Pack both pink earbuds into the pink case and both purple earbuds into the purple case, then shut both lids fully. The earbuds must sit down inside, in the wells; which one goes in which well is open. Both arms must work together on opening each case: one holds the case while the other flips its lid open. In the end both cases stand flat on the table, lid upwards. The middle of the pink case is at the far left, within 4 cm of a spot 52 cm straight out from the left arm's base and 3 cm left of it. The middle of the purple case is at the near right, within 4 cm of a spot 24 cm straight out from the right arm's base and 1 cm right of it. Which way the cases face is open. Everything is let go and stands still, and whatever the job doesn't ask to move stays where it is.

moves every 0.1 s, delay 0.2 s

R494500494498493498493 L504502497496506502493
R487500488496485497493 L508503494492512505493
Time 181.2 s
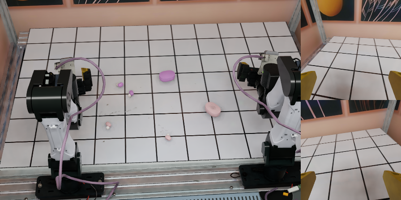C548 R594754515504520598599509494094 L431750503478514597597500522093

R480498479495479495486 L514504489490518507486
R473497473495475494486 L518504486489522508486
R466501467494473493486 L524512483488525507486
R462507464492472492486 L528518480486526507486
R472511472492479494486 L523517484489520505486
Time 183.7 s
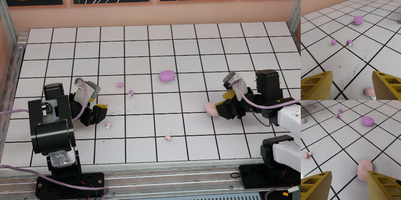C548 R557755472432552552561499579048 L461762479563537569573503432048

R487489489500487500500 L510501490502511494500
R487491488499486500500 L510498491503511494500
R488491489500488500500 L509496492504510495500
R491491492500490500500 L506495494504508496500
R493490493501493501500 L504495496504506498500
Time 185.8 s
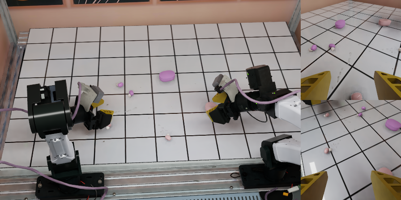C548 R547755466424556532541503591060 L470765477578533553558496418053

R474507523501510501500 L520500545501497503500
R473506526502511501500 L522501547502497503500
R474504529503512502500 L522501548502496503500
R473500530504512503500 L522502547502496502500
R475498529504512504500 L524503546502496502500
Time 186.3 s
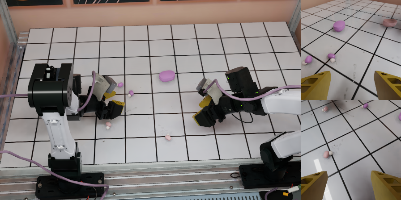C548 R539762468427562529543508590060 L477766489578536551556497417053

R478496527503512504500 L525504545502496502500
R481496524503511504500 L525505543502496502500
R488495520503510504500 L526506543501496502500
R495494517503508503500 L527507543501496502500
R499494514503507503500 L528508541501497502500
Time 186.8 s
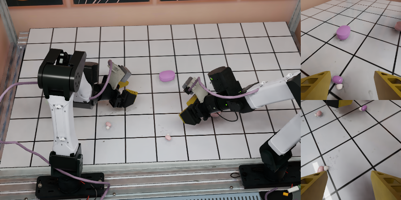C548 R529765473429563532547509588060 L487769503578538550555499416053

R499494513503507503500 L529511539500497502500
R500496512503507502500 L528514536499497501500
R501497511503506502500 L526516532498497501500
R501498509502505501500 L518515523497497501500
R501499505501503501500 L517515517497497502500
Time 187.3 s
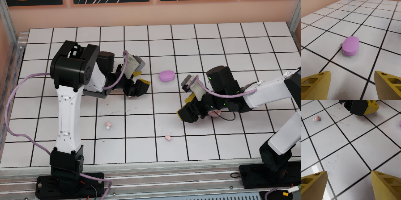C548 R528764475429561536550508586060 L499771518578537550553503415053

R501501503 L516515514497497501500
R501501501 L518516513498498501500
R502502500 L516517511497498501500
R502502499 L512513510498497501500
R501502499 L508513508498497501500
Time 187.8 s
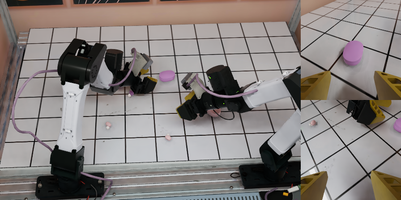C548 R528763477429559538553508585060 L504773522578538549552502415053

R501502498 L506514506497497501500
R501502498 L505517505497497501500
R501502498 L504516504497497501500
R501502499 L505515504497497501500
R501502499 L505514504497497501500
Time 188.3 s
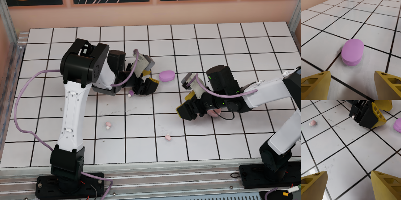C548 R528763477429559538553508585060 L505776522578539548552501415053

R501502499 L505513505498497501500
R501502499 L505511505498497501500
R501502499 L505510505498497501500
R501502499 L505508505
R501502498 L505508505
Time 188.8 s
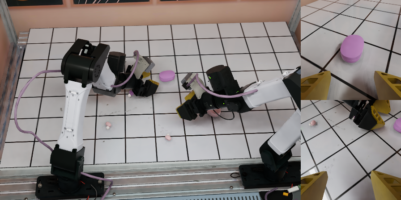C548 R528763477429559538553508585060 L505778522578540548553500415053

R501501499 L505508505
R501501499 L504508504
R501501499 L502505503
R501501499 L501502502
R501501499 L500499502
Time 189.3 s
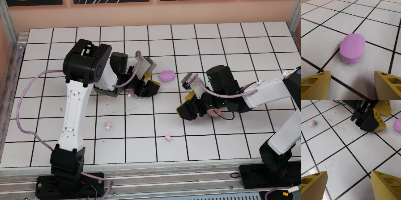C548 R528763477429559538553508585060 L506780523577542549554499416053

hold
hold
hold
L507501503501502500500
L511502506
L514502507
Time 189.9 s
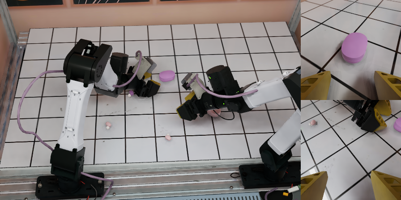C548 R528763477429559538553508585060 L506780524576542550555499417053

L512503505
L509504504499501501500
L504505502
L503507502
L503509501
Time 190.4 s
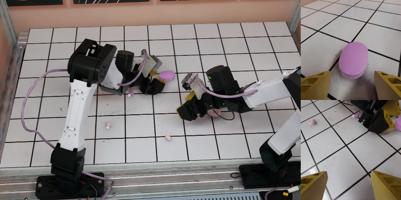C548 R528763476429560538553508585060 L512780527577540549553501415053

L504509501
L503509500
L502507500
L501505500
L500503500
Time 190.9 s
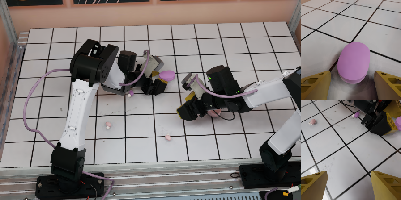C548 R528764476430560538553508585060 L513782528577541548553501415053

L500503499
L500503499
L499503499
L499502499
L500502499
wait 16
L499500499
L499499499
L499499499500500500493
L499499499500500500493
L499499499500500500486
L499499499500500500486
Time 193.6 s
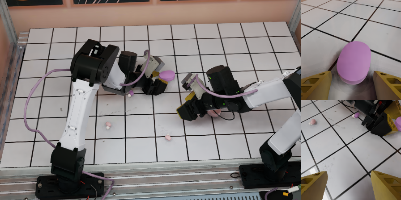C548 R528763476430560538553508585060 L513782528577541548553500415048

L499499499500500500486
L499499499500500500488
L499499499500500500493
L499499499500500500493
L500485501503500499493
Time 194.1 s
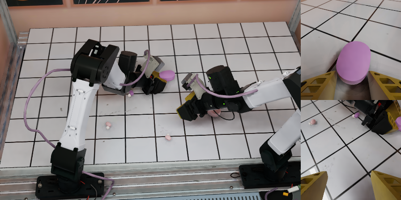C548 R528763476430560538553508585060 L513782528577541548553500415037

L501471504505500498490
L501465505507500497490
L501460506508500497490
L501461494509507497490
L499463482510514497490
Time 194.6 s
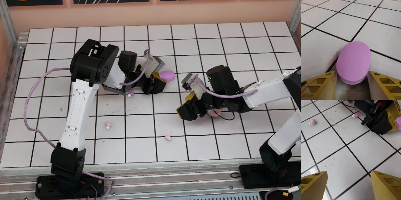C548 R528763476430560538553508585060 L513782528577542548553499415037

L498467468510520497490
L499470460510522497490
L497471465510519496490
L496471465511519496490
L496470463511519495490
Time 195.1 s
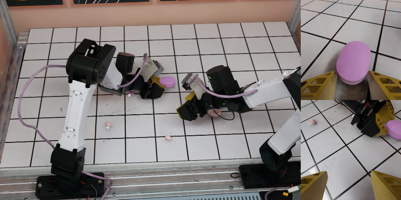C548 R528763476430560538553508585060 L513780516583543536540499408037

L496471464511518495490
L496472462511520495490
L496474460510521496490
L495476464510519496490
L495477465509521496490
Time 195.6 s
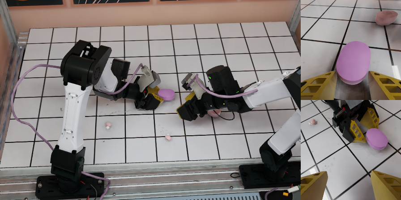C548 R528763476430560538553508585060 L512779501589542519521501402037

L495480464508523495490
L495488472505518496490
L496495482502512496490
R495507502 L497496491501507496490
R491513504 L498497496500504495490
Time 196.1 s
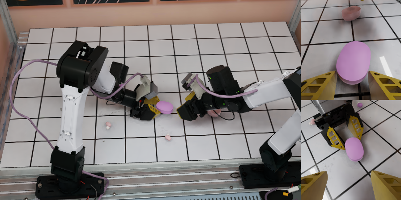C548 R528763476430560538553508585060 L510779487590544500499502400037

R489517506 L498498498500503495490
R489518507 L498499499499502495490
R488512507 L498499499500502496490
R489508507502501502500 L498497500500502495490
R490506507502502502500 L498496500500502495490
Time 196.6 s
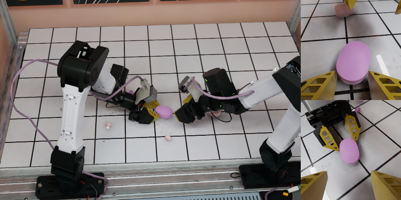C548 R526769477430561536552509585060 L510782485590544497496500400037

R491506508502502501500 L498497500500502495490
R492507507 L498497501500502496490
R493505507 L498499500500502496490
R494502507501503501500 L498501500500501497490
R495500507501503501500 L498501501499501497490
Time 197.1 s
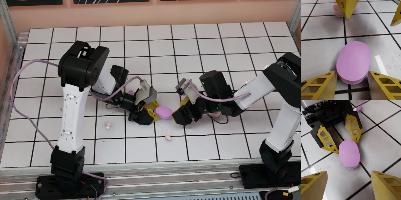C548 R524771478429561536551508586060 L510782485590543496495499400037

R495500506501503501500 L498501501
R496501506501503501500 L498500501
R496501506501503501500 L498500502
R497501506 L497500502
R497499505 L497500502
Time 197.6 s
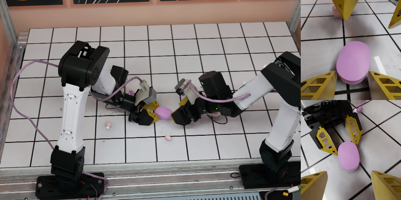C548 R523772478429560537551508586060 L510782484591542495495499400037

R498497504 L498500502
R498497503 L498500502
R498497502 L499500502
R498498501 L499500502
hold
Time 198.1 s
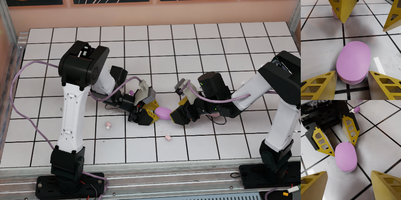C548 R523772479430560538553508584060 L509782484591540494494498400037

hold
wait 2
R493509502
R488515503
R485518504 L500499501
R486513504
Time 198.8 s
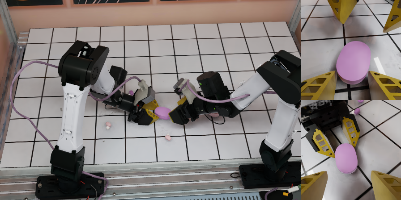C548 R522773479430560538553508585060 L509782484591540494494498400037

R487506506502500502500
R490502506502500502500 L500498501
R496502507 L500498500
R500504506
R502506505
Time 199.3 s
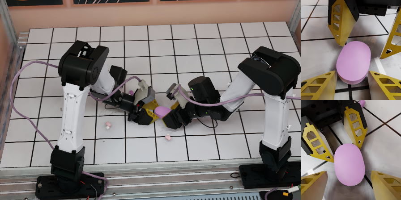C548 R517779481430561537552508585060 L509782485591540494494498400037

R503504507
R503500509
R504499511
R505499508
R504502503
